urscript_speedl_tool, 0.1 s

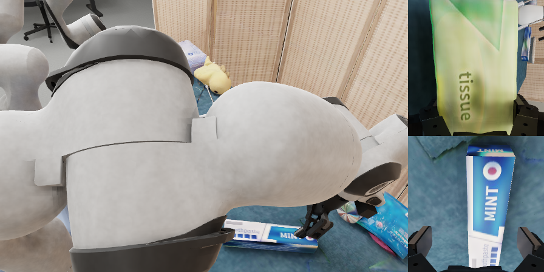R 228 602 394, -39 92 7, -11 2 -99, 85. L -352 626 1105, 53 43 -73, 23 -90 -36, 56. Camera 698, 0 65 76, 100 0 0

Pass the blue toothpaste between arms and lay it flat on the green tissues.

speedl(in_tool([0.016, 0.011, 0.016, 0.00, 0.00, 0.00]), a=5) # right
rq_move(0) # right
speedl(in_tool([0.001, -0.016, 0.007, -0.02, -0.03, 0.00]), a=5) # left
rq_move(208) # left
